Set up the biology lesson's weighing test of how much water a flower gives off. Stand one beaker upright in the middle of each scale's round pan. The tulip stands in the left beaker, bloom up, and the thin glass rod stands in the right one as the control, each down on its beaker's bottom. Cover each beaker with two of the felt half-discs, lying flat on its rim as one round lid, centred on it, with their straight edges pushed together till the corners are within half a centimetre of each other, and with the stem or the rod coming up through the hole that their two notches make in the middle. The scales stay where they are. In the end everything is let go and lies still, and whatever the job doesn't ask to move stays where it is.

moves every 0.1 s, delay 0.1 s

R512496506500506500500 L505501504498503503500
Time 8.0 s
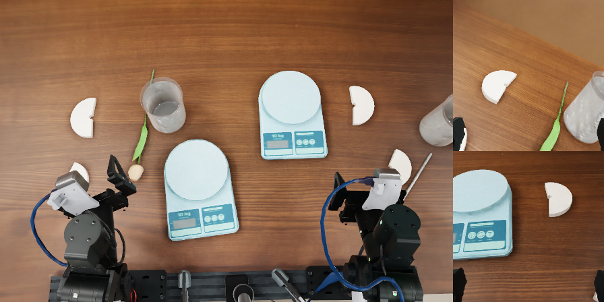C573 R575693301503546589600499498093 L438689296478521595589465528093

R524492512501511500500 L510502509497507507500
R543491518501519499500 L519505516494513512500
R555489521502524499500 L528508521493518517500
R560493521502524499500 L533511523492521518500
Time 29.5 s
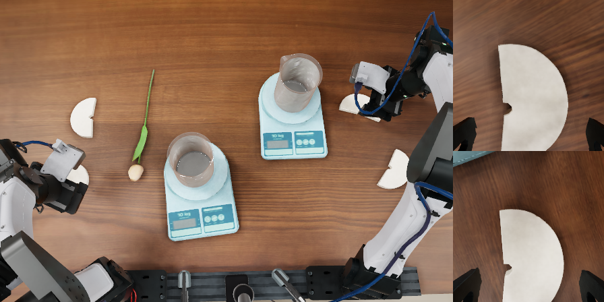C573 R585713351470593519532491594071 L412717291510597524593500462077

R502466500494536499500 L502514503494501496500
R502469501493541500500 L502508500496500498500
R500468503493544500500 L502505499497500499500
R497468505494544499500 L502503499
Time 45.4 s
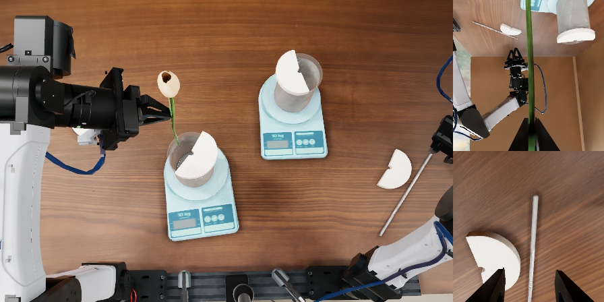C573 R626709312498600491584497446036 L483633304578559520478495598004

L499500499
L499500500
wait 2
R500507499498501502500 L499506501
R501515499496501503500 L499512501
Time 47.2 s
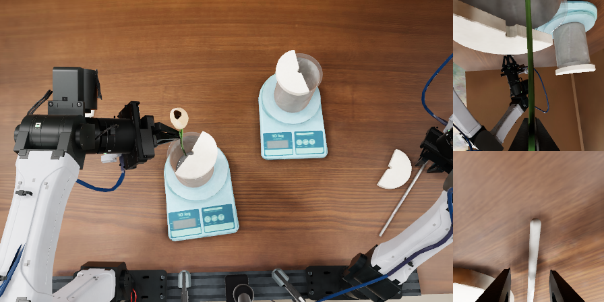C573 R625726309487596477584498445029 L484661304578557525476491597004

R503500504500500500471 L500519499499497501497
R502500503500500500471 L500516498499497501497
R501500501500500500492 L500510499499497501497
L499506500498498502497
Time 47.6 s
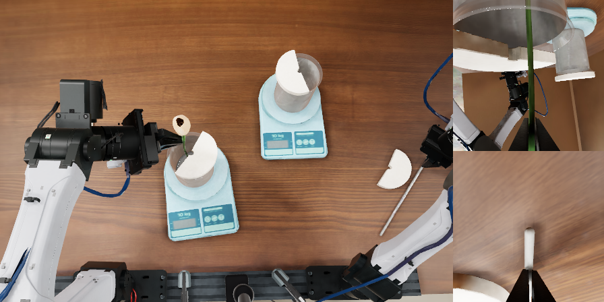C573 R626726310488597477584498445004 L485665304578556527474490596004

R499495500501500500500 L499504500498498502497
R500489500502500499500 L498504501
R500477501506500496496 L498504501
R499464502509500494496 L498504501
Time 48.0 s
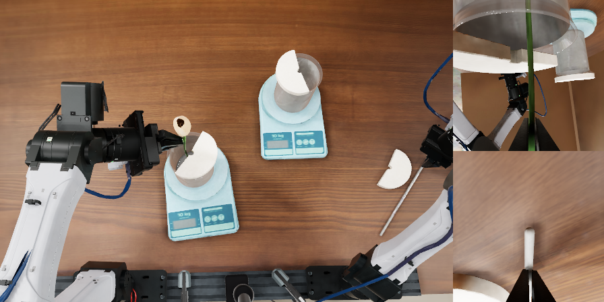C573 R626726310488597478584498445004 L485666304578556527473491596004

R494448507513498491496 L501504499499500502497
R489439512516496490496 L503503498499501501497
R481436515518494491496 L506503496499503501497
R472438518519491492496 L508504494499504500497
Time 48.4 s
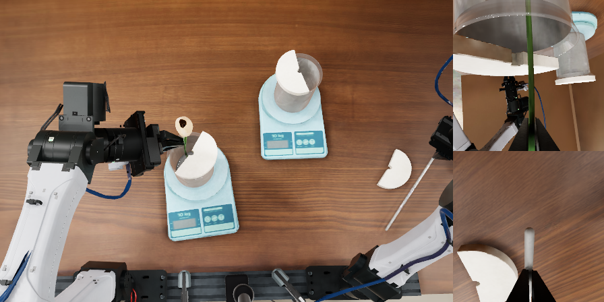C573 R626709315500600493585497447004 L486666303578557526475491596004

R467440520520490493496 L508506495498504500497
R465441521520489493496 L506508496497503500497
R464443522521489494496 L503509498496502500497
R464444524523489494496 L502510499496501500497
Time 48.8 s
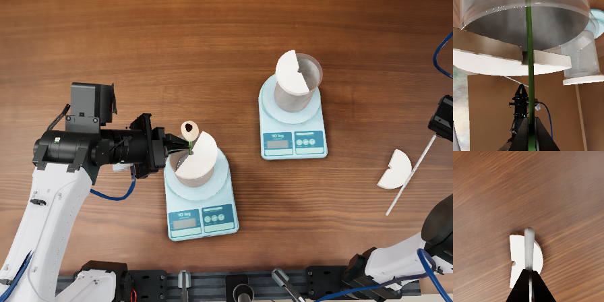C573 R617690324508599514590499457004 L488667302578558523478492597004

R464443526525489494496 L501509500496501500497
R463442526525488495496 L501507500497500500497
R461442525525488496496 L501506501
R460442525525487497496 L500506500
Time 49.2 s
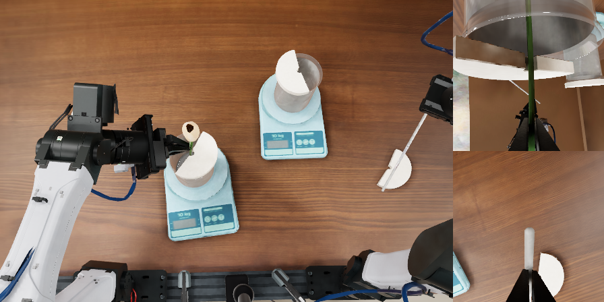C573 R607674334511591540595502469004 L488668302578558522478493597004

R458439524526487497496 L500505501
R457437522527486498496 L500504501
R455437519526486498496 L500503501499500500514
R454438517526486499496 L500501501500501500509
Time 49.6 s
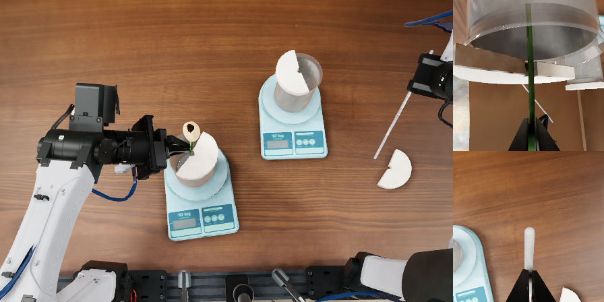C573 R595657345507577563599504485004 L488669302578559521478495597007

R452439515525485499496 L500500500500501500533
R452440512525484500496 L500500500500500500526
R450441508524484500496 L493493498504497500514
R448441505524483500496 L485488495507494500500
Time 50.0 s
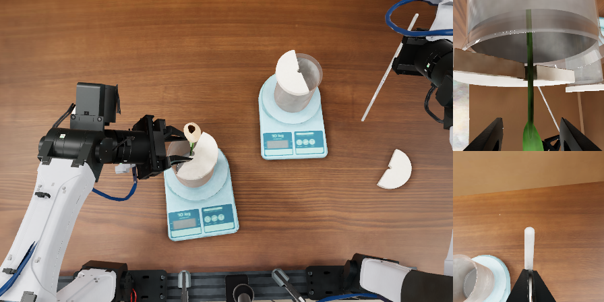C573 R578638354495556583600503504004 L487669301578559522477495597040

R446443502524482499496 L472479487515488501500
R445445500524481498496 L460473482522483502500
R442455496522480496496 L451480482532487515508
R441465493521479493496 L445491486537493529508
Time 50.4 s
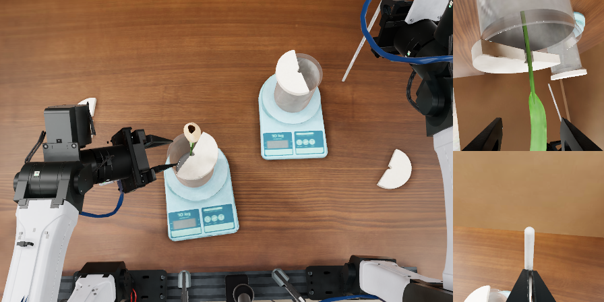C573 R563624358481535592598498521004 L477662296572554544463475590044

R447488490515482492496 L440509500539499544513
R455509488508484491496 L435521511540503554509
R469517488502489493496 L430532521536507561513
R480514488500493495496 L426536526532509565509
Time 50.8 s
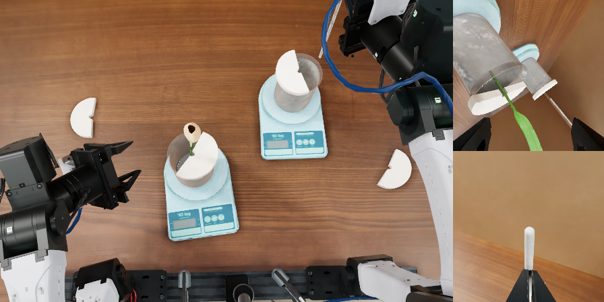C573 R547623357467527591592487537004 L460668297545557569483429569061

R489505489501496498496 L425539528525512568512
R493500490501497499496 L424542527519513569509
R495496490 L426546525512515570512
R495495490 L429548522506516570508
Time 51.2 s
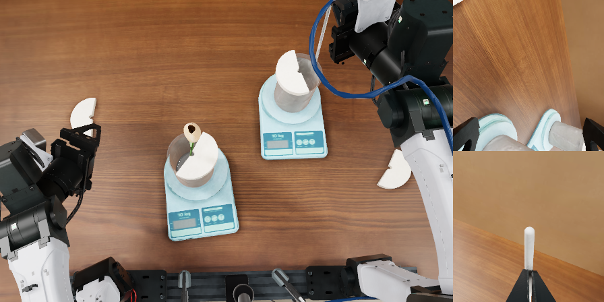C573 R545626357466529590591485539004 L437682308514555583541421545076

R495495490 L438548521500521570500
R495495490 L444547521495524569500
R496496491 L458549525490528563500
R497497494 L469548529487531557500
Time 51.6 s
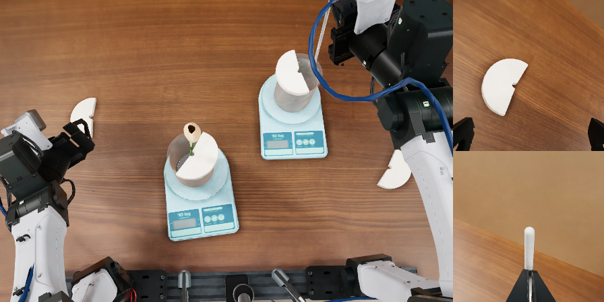C573 R544625355465527590590485540004 L418698318497556583589465528080

R498500497 L483540527487526539500
R499502499 L492524528491520525500
R500502500 L493502524498512516500
L492492517501506510500
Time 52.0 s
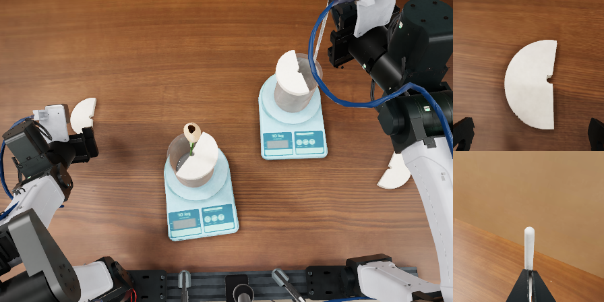C573 R544624355464527589590485541004 L415713323499568574600494507080

L492489511503502507500
L492488510503501506500
L493490509502500505500
L493490509502500504500
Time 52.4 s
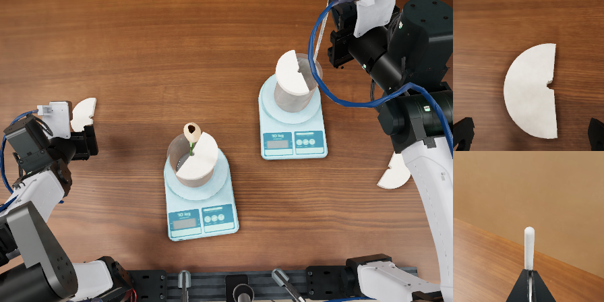C573 R544624355464527589590485541004 L414712324498567574600496506080

L494492507502500503500
L497496504
L498499501
hold
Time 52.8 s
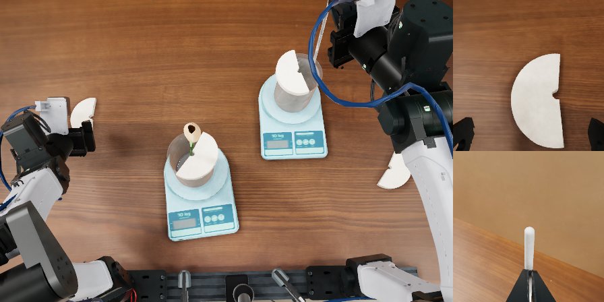C573 R544624355464527589590485541004 L413710326496566575600499506080

hold
hold
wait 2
R501506501 L500505505499500499500
R501512501 L501511511497501498500
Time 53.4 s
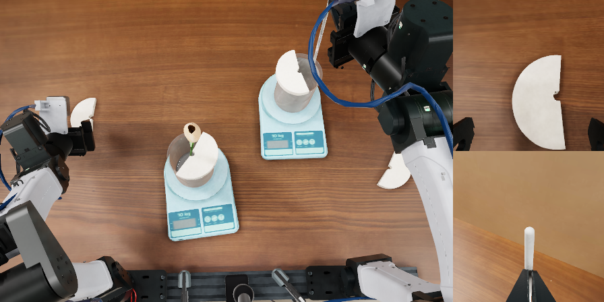C573 R544625355464528589590485541004 L413710326496566575600499506080

R502522501 L503519519495502497496
R502528501 L505523524495503497500
R503533501 L505524521495503497500
R503536501 L504522516495502497500
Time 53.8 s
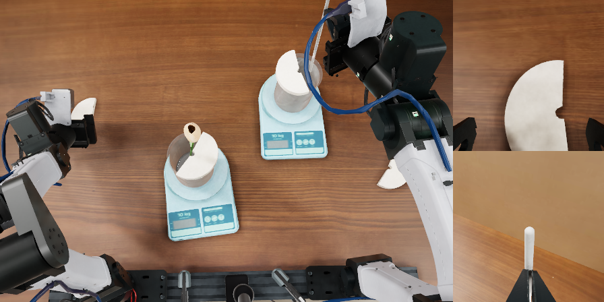C573 R543634355464527589590485541004 L413717333501571571600496502077

R503537500 L502515510497500498500
R502536500 L502511506498500498500
R502530500501502500496 L502506502
R502527500502503501496 L502503501
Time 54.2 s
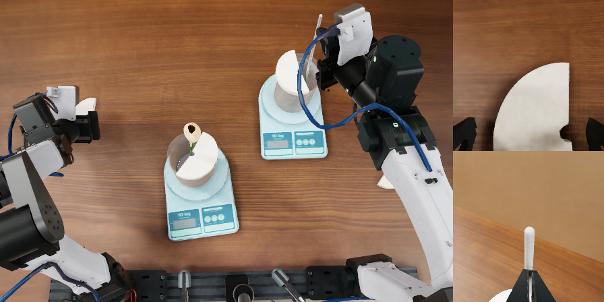C573 R543647355464527589590485541004 L413722336503573568600495501077

R503525501502504501496 L502500501
R502526500501504500496 L502500501
R501523501500504500496 L502500501
R501520502499504501496 L503501500
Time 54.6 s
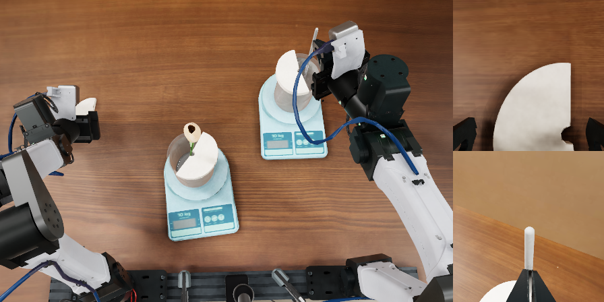C573 R543653354465524590590484540004 L413722336503573568600495501077

R502515503499503501496 L503501500500500499460
R502511504498503501496 L502501500499500499460
R502510504498503500496 L501501499499500499460
R502508504 L501501499500500500460
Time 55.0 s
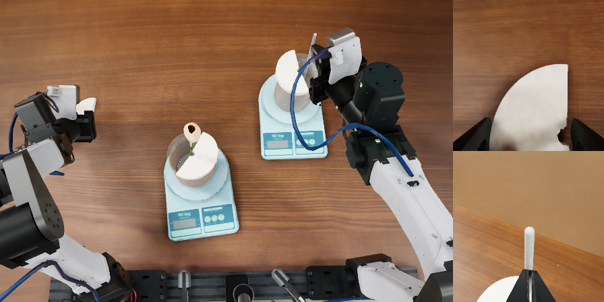C573 R544655354466523591591484539004 L413722336503573568600495502055

R501508504 L501501499500500500460
R501508504 L501501499499500500460
R501507503
R501504502
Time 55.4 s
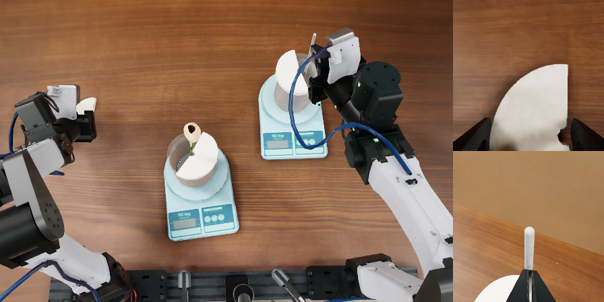C573 R544657354467525591591485537004 L414722336503573568600495501055

L500495499501500501490
L500490499502500501490
R498500500 L501478499505500502490
R497500499500498500496 L501466499508500503490
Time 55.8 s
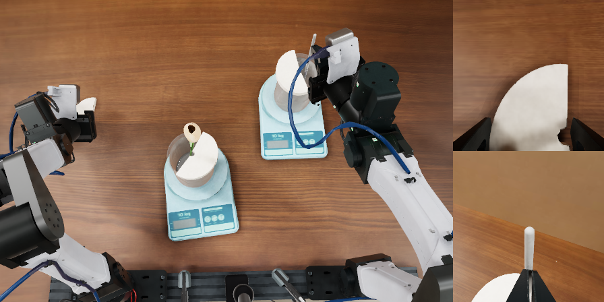C573 R544657355468525591592485537004 L414721336503573569600495501055

R494501498 L507452496509501504490
R492502498500497500496 L513448491507501504490
R490503497499496500496 L522447487506502503490
R490504497499497500496 L527446485506503503490
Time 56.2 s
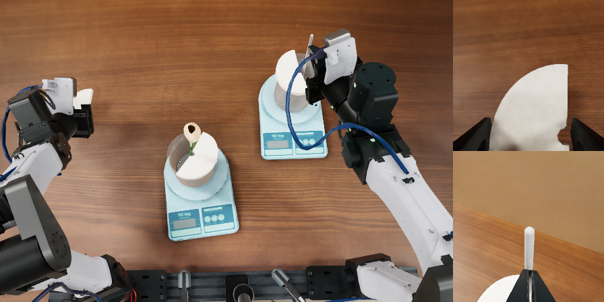C573 R542657354466525591591485538004 L417706336502567574600498499055

R492505497498497500496 L532448482506504503490
R495507498498498500496 L535451480506505503490
R498507499 L537455478505506502490
R498508499 L539459476505506501490
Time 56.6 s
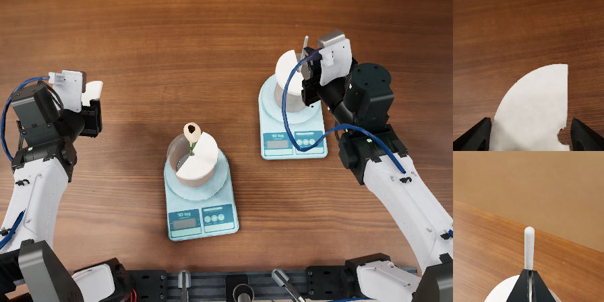C573 R540659354465526590591485540004 L430689331506564577600501491055

R499505499 L540461474506507501490
R499503499 L541461473507508501490
R499502499 L542465470506509500490
R499502499 L542469469505510499490
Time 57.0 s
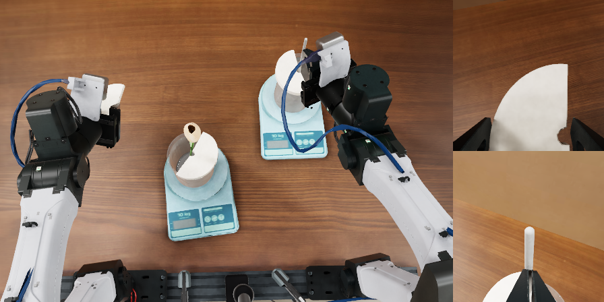C573 R540659354465526590591485540004 L445677323516560578598501479055

R499502499 L543474468505511499490
R499502499 L543476467504512498490
R499502499499499500514 L541486470501512498490
R499502499499499500508 L539496474498512499490
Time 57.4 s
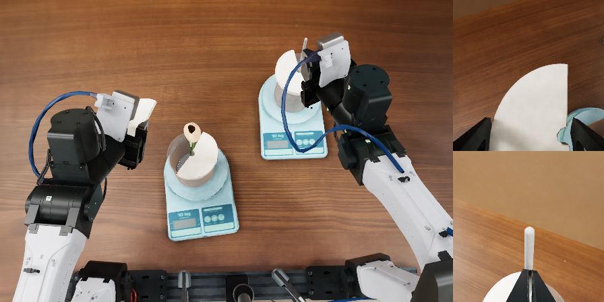C573 R540659354465526590591485540006 L461671312530559575593500462055

R499502499499499499533 L532508484494509500490
R500501500499499499526 L524515492492507501490
R502499494500500500513 L514516499493504502490
R505496488 L508513501494502502490
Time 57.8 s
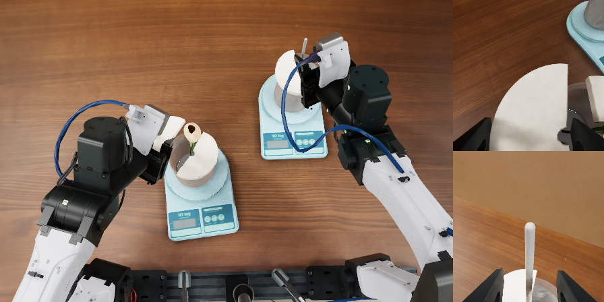C573 R540661353465527589590486540039 L471677308538566564588496452055

R510492476504501500500 L503504501
R515482466508502501500 L500498501
R524482457508504502505 L499494502
R532487453507507503505 L499493502
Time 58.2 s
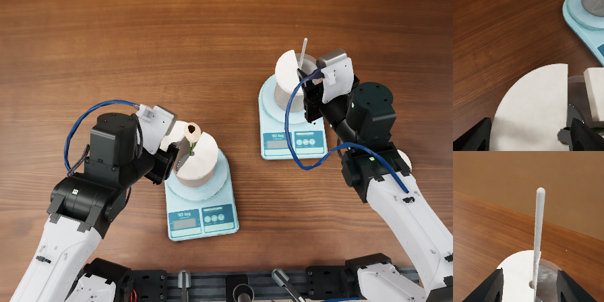C573 R545660341466524591591485538042 L472679308538569561587495451055

R546507455501513504512 L499493502
R555521459495517505510 L499493502
R561535466489522506514 L499494501
R561540470488524506510 L499496500
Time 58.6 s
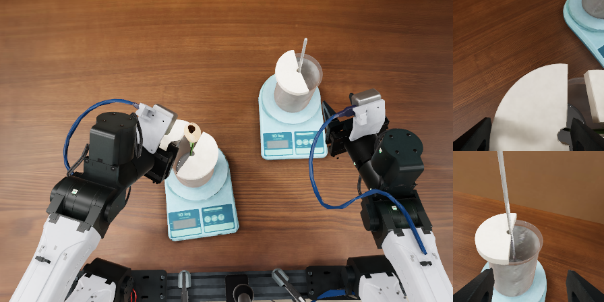C573 R562668328481530593597490523058 L472678308538569562588496452055

R559544471487526507514 L500497500
R559547470485528507510 L500497500
R557547468485530507512 L500498500
R556547466485532507508
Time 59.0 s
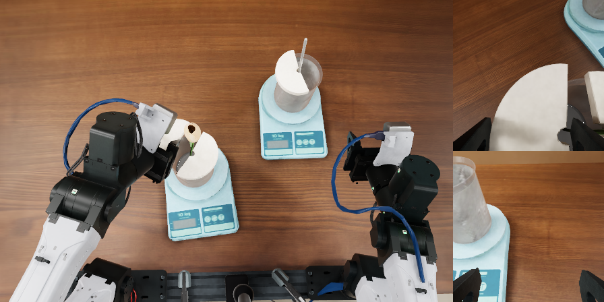C573 R582687318505548587600499495075 L472678308538568563588496452055

R554548463486534505500
R554548461487535503500
R544539468491530499500
R536529477495524495500
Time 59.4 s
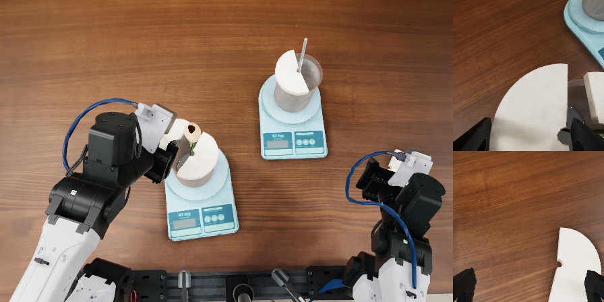C573 R598705305529562573593501462078 L472677308538568563588496452055

R524513488498516494500
R516505492499510496500
R511498496500507497500
R508496498501505498500
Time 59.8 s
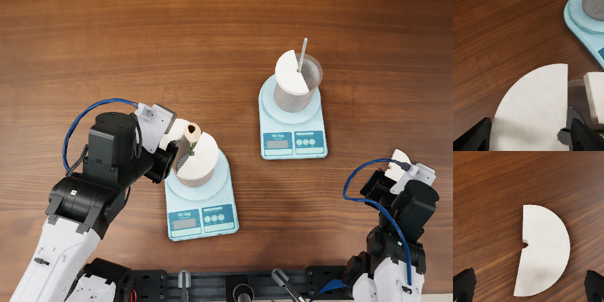C573 R603709302538563568588497453078 L472677308538568563588496452055

R507496499501504498500
R506496499501503498500
R505496500501502498500
R503497500
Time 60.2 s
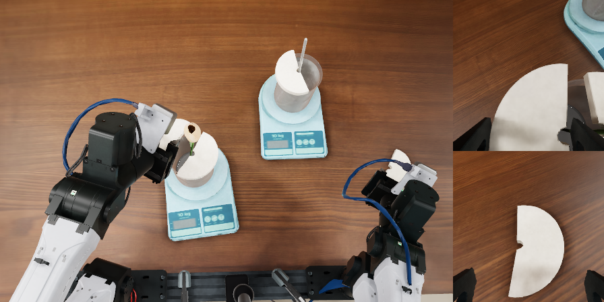C573 R604709301540563567587496451078 L472677308538568563588496452055

R502497500
R501498500
hold
hold
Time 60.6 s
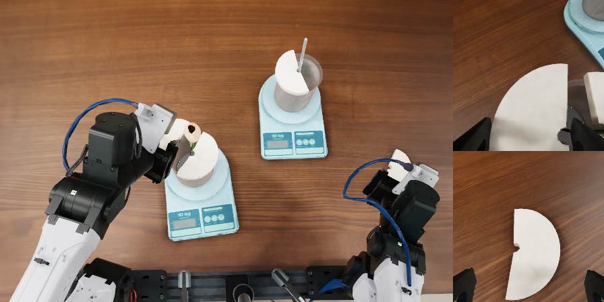C573 R605708301542562567587495450078 L472677308538568563588496452055

hold
R503505504499500501500 L503503499499501500490
R506510509497501502500 L505506499498502501490
R509521512492501504500 L508512498496502501490
R512525516490500505500 L510517498494503502490
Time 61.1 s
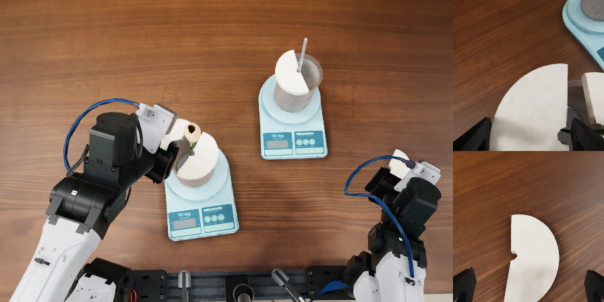C573 R607712303542564564586495449079 L473677308539568562587496451055

R513520518491500505495 L507519499494502502490
R510516519492499505495 L503518499494501502490
R506510516495498503500 L501514499496500502490
R503506513496498502500 L500513498496500502490
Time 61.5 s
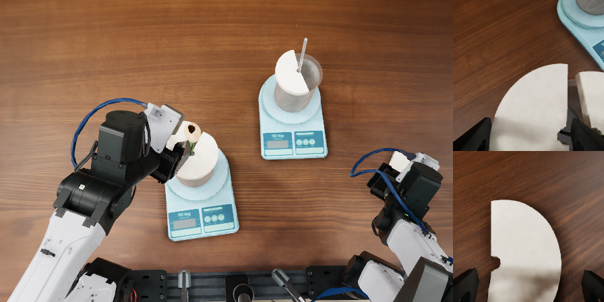C573 R611721306540574554585493447074 L475680308539570559586495449055

R501502509498497501500 L500512498496500501490
R499501506499497501500 L500511498496500501490
R498501504 L500511498496500501490
R498501504 L500511498497500501490
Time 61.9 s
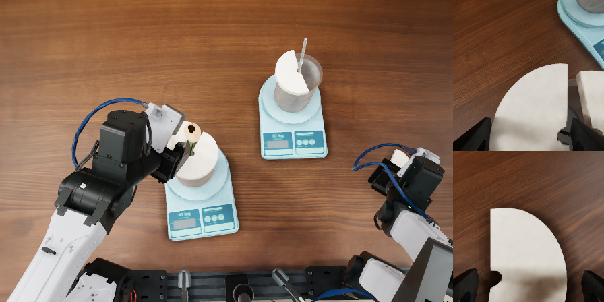C573 R611721308539575554585494448074 L475681308539571559586495449055

R498501504 L500509498497500501490
R498501504 L500507498
R499501503499498501460 L500504498499500501514
R499501501499499500460 L500503498
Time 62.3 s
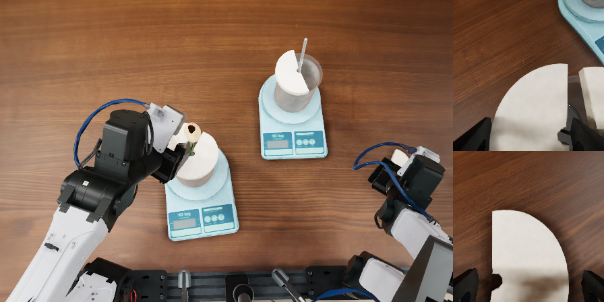C573 R611721309537575555586494449054 L475682308538572558586495449055

R500500500499500500460 L499502499500500500496
R500500499499500500460 L499500500500500500487
R500500499499500500460 L499499500500500500494
hold
